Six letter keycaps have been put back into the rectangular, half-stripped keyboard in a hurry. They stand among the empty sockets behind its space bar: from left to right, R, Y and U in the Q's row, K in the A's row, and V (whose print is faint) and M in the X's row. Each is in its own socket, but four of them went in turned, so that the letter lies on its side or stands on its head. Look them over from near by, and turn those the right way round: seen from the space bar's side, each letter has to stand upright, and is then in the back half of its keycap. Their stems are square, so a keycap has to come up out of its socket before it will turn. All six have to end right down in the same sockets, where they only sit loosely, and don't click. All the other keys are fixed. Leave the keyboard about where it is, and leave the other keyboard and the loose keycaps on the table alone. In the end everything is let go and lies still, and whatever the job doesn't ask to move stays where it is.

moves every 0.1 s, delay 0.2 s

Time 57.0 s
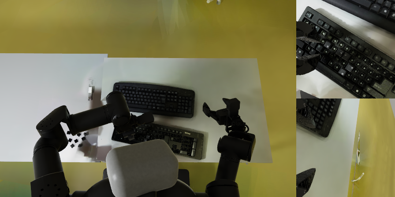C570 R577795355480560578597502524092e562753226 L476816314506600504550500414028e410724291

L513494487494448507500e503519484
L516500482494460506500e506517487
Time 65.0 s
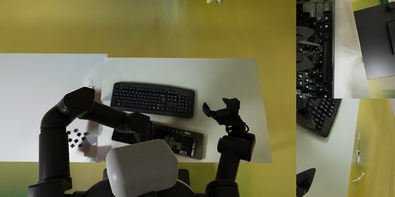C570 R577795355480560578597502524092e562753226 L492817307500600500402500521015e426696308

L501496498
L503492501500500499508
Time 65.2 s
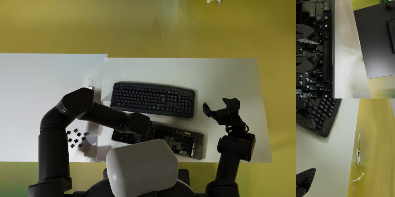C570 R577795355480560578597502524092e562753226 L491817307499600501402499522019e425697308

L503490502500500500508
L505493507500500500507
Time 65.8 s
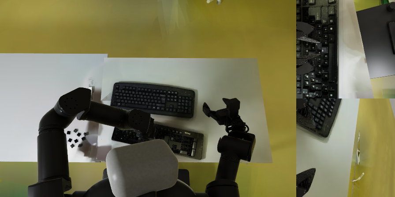C570 R577795355480560578597502524092e562753226 L494815310500600501402500522027e424699307

L503506502
L501505500
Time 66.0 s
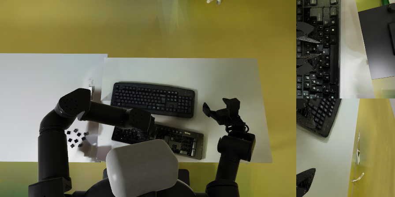C570 R577795355480560578597502524092e562753226 L494815311500600501402500522027e425700307

L500505499e497511496
L500505499e496513495
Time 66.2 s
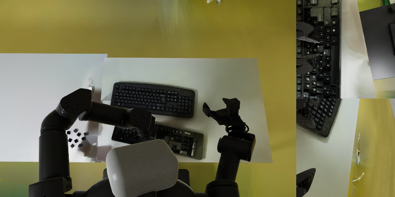C570 R577795355480560578597502524092e562753226 L495817311500600501402500522027e425701307

L501503498
hold
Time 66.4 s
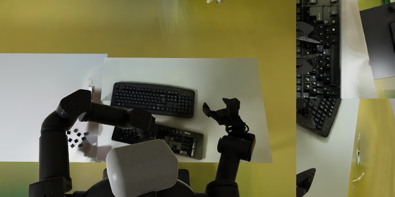C570 R577795355480560578597502524092e562753226 L495818310500600501402500522027e424703306

hold
hold
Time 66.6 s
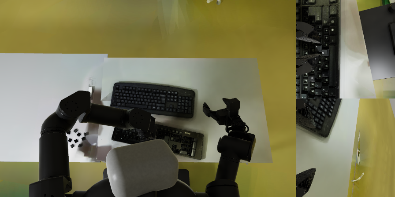C570 R577795355480560578597502524092e562753226 L495818310500600500402500522027e424704306

hold
L500501500500500500493
L500501501500500500493
L500501500500500500483
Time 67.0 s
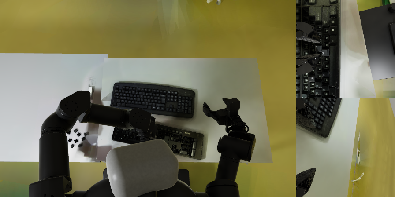C570 R577795355480560578597502524092e562753226 L495818311500600501402500522026e424704306

L500501500500500500485
L501500499500500500487
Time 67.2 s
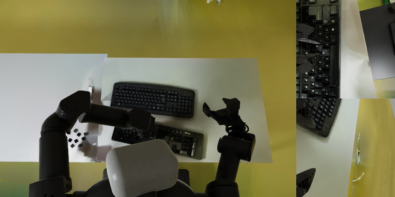C570 R577795355480560578597502524092e562753226 L495818311500600501402500522018e424704306

L500500499500500500489
L500500500500500500494
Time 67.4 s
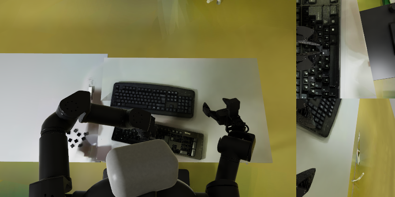C570 R577795355480560578597502524092e562753226 L495818311500600500402500522014e424704306

L500500500500500500494
L500499500500500500494
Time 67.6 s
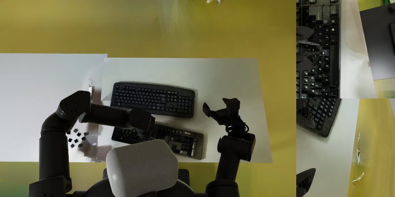C570 R577795355480560578597502524092e562753226 L495818311500600501402500521014e424704306

L501498501
L501495501
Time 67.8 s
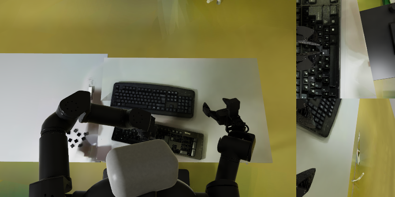C570 R577795355480560578597502524092e562753226 L495817311500600500402500521014e424703306

L500493501e494504498
L500491500500492500490e488509495
L501490499499483499490
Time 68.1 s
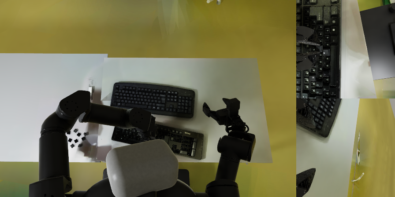C570 R577795355480560578597502524092e562753226 L494816311499600501402499519014e422705305

L503494496499471499490
L502498497500461499490
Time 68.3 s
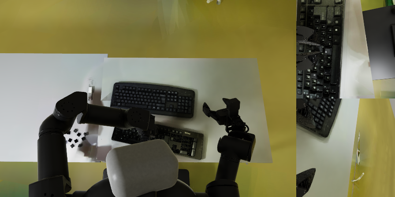C570 R577795355480560578597502524092e562753226 L494814311499600500400499510014e420706304

L502500493499458499490
L502500493499458499490
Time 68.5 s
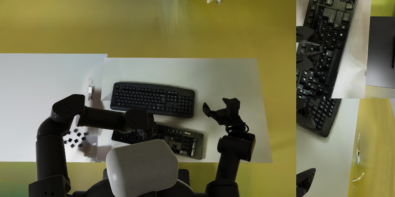C570 R577795355480560578597502524092e562753226 L494814312499600501402499481014e418710302

L504500494499458499490e504534481
L504500494499458499490e511534480
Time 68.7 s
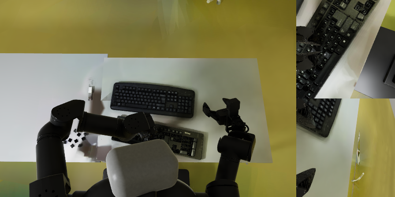C570 R577795355480560578597502524092e562753226 L494814312499600501413500450014e418716299

L506500493499458498490
L506499495499458498490
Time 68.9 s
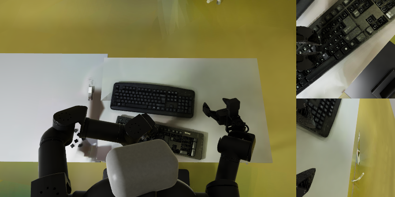C570 R577795355480560578597502524092e562753226 L493814312498600501439500421014e420724294

L506502495499468498490
L505504496500477499490
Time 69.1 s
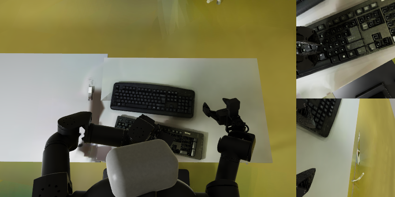C570 R577795355480560578597502524092e562753226 L494814311499600500459500409014e423728292

L503504497500489500490
L504503499
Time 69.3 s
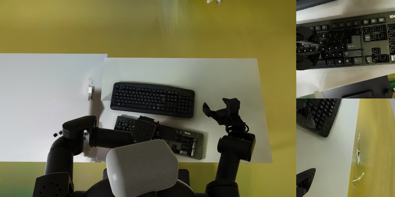C570 R577795355480560578597502524092e562753226 L494815310499600500477500403014e427731289

L502502501
L501502500e500506494
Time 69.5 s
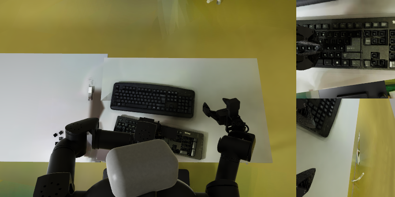C570 R577795355480560578597502524092e562753226 L495816311499600500478500402014e428732289

Le500506494
L500502497
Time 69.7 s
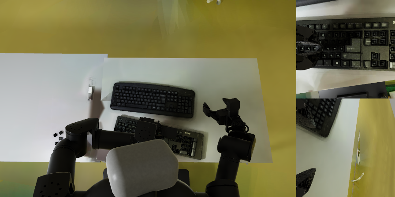C570 R577795355480560578597502524092e562753226 L495816311500600500478500402014e428733288

hold
hold
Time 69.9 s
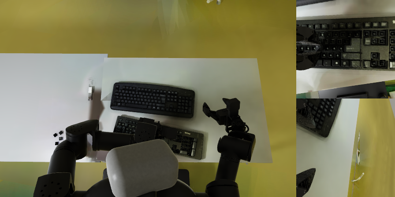C570 R577795355480560578597502524092e562753226 L495816310500600500478500402014e428733287

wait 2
L500500501
hold
L500501500
L500502500
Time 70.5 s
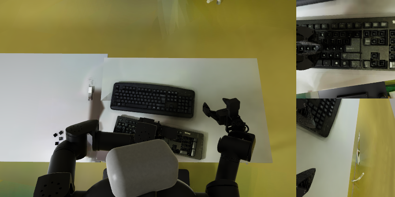C570 R577795355480560578597502524092e562753226 L495816311500600500478500402014e428734287

Le500506493
L500501501e500507492
